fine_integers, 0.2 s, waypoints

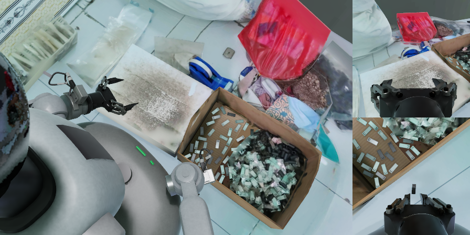R 248 -153 70, 7 -3 -100, -41 -91 0, 24. L 291 211 233, 79 -12 -61, -16 -99 -1, 97. Camera 140 -198 1355, 18 20 -96, 75 -66 0
24823,-15274,6983,30558,-6493,1166,2381,29125,21056,23255,27475,-2265,13612,9660

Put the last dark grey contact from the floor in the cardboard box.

24681,-15068,6797,30573,-6492,1139,2462,29125,21056,23255,27475,-2265,13612,9660
